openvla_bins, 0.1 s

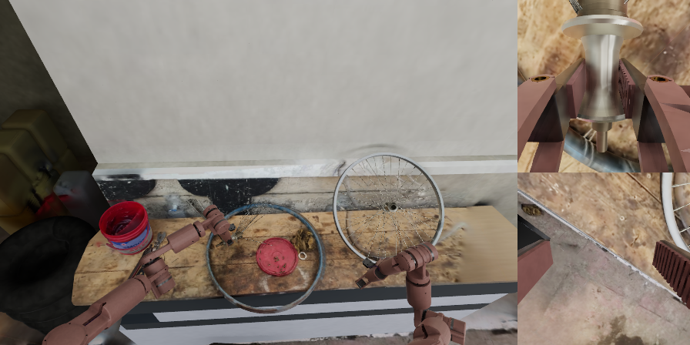R 428 416 1082, -2 47 88, 79 -53 30, 81. L -141 322 1278, 12 54 83, 51 69 -52, 25. Camera 1190, 3 -70 -71

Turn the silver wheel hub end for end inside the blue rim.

128 128 128 128 128 128 253 128 130 131 128 130 131 0
